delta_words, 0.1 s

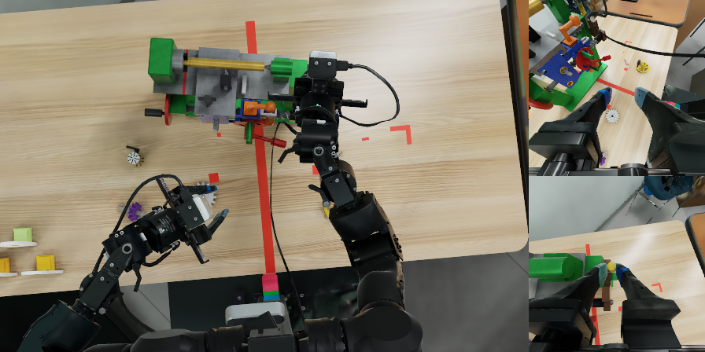R 95 1224 286, 6 69 72, 100 -1 -8, 13. L -82 1236 59, 71 55 43, 47 7 -88, 37. Camera 1470, 0 100 8, 100 0 0

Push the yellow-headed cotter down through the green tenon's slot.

R right 1 near 2 tipaway 3 close 13 L right 0 tipaway 0 open 1
